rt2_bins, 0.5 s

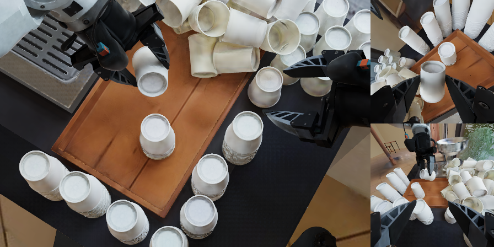R 429 -60 188, 12 81 -57, 96 -25 -15, 70. L 448 144 136, -16 -50 -85, -54 76 -35, 49. Camera 143 28 959, 27 5 -96, 19 -98 0

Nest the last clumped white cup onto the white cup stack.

0 128 128 128 128 128 128 28 111 124 144 93 178 161 106
